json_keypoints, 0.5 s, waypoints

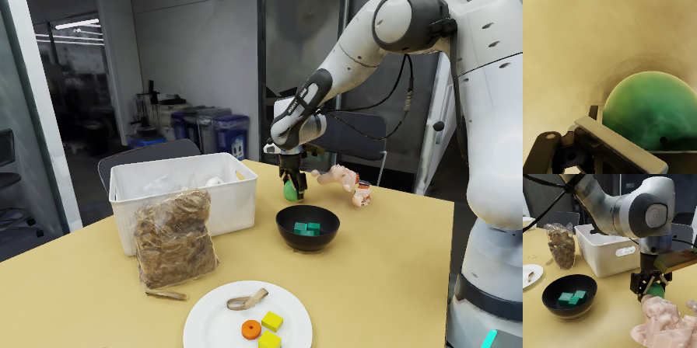R 515 -313 20, -8 -11 -99, -79 61 0, 88. Camera 180 581 451, 43 -83 -35, -89 -46 0
{"arm": {"points": [524.9, -299.4, 139.0, 557.5, -345.6, 20.2, 472.1, -280.1, 20.1]}}

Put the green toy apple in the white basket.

{"arm": {"points": [524.9, -299.8, 140.2, 540.2, -332.6, 21.4, 489.2, -293.6, 21.3]}}
